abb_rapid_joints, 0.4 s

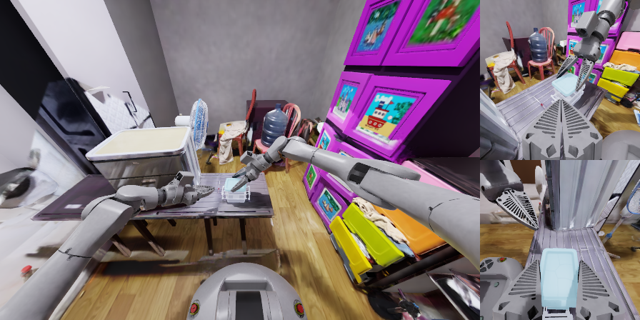R joints 10 -31 -70 -72 27 -24 57, 582 65 114, 3 69 -72, 100 -4 1, 92. L joints 68 40 -11 -126 -23 42 -39, 513 169 140, 61 -60 -53, -70 -71 0, 0. Base. Camera 46 27 658, 81 0 -58, 0 -100 -1
T_ROB_R: MoveAbsJ [10.3,-30.9,-69.9,-71.6,27.3,-23.5,57.0], vmax, fine, tool0;
T_ROB_R: g_MoveTo 91.8;
T_ROB_L: MoveAbsJ [67.9,39.9,-10.8,-125.8,-22.6,42.5,-39.3], vmax, fine, tool0;
T_ROB_L: g_MoveTo 0.0;
Set_base [0.0,0.0,0.0];

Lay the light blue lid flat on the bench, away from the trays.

T_ROB_R: MoveAbsJ [6.8,-33.3,-65.7,-80.4,31.4,-34.9,45.1], vmax, fine, tool0;
T_ROB_R: g_MoveTo 78.4;
